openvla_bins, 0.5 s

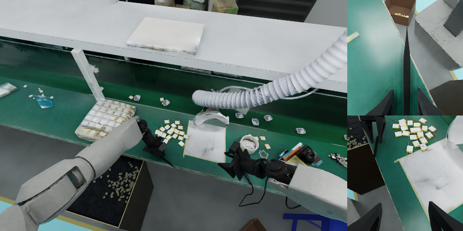R 211 185 721, -60 -1 80, 63 -62 47, 56. L -62 211 892, 49 78 38, -64 62 -45, 28. Base. Camera 860, 1 -59 -80

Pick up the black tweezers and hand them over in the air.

128 128 128 128 128 128 156 130 129 130 129 129 127 0 128 128 128
